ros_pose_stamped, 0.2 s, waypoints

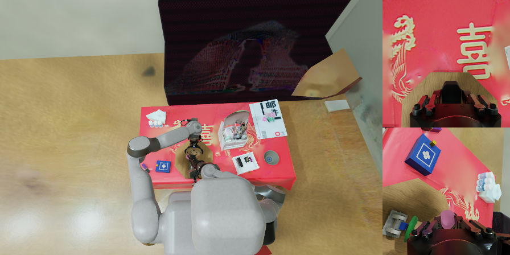R 406 63 172, 53 40 -75, 72 24 65, 24. L 538 16 154, 14 -2 -99, -8 -100 1, 38. Camera 37 33 1491, 41 0 -91, -3 -100 -2
right_pose: {position: {x: 0.4063, y: 0.0633, z: 0.1717}, orientation: {x: 0.515, y: 0.779, z: 0.336, w: 0.120}}
right_gripper: {position: 0.0241}
left_pose: {position: {x: 0.5380, y: 0.0161, z: 0.1540}, orientation: {x: 0.997, y: -0.039, z: 0.072, w: 0.007}}
left_gripper: {position: 0.0379}

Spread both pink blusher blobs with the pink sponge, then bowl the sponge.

right_pose: {position: {x: 0.4141, y: 0.0570, z: 0.1637}, orientation: {x: 0.516, y: 0.780, z: 0.334, w: 0.116}}
right_gripper: {position: 0.0176}
left_pose: {position: {x: 0.5381, y: 0.0164, z: 0.1538}, orientation: {x: 0.997, y: -0.039, z: 0.071, w: 0.007}}
left_gripper: {position: 0.0315}
